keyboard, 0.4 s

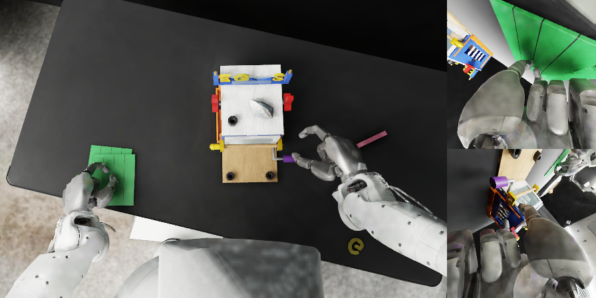R 192 904 143, -68 69 25, -37 -3 -93, 40, tips -49 -71 199, -46 -120 200, -24 -78 96, -5 -82 91, 16 -87 80. L -307 996 87, 39 80 46, -79 3 62, 9, tips -40 86 192, -41 101 192, -25 77 99, -5 79 94, 14 83 85. Camera 1012, 0 99 15, 100 0 0

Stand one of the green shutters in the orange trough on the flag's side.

R> z2 L> d2 s5
